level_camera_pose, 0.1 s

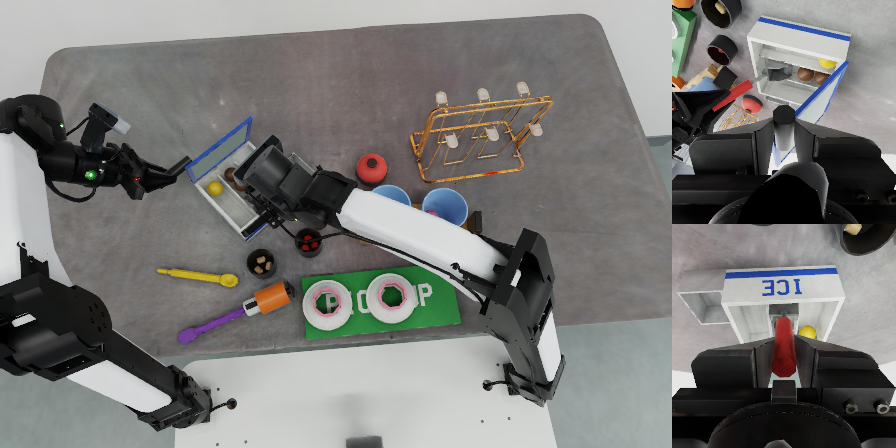R -125 666 292, -44 81 38, -72 -6 -69, 17. L -290 600 307, 61 75 24, -67 33 67, 17. Camera 796, -1 94 35, 100 1 0
R469666323456581538428494431017 L428650327561575524433533567017

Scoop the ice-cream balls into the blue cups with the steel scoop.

R467669323459581541428499430000 L428650327561575524433533567011
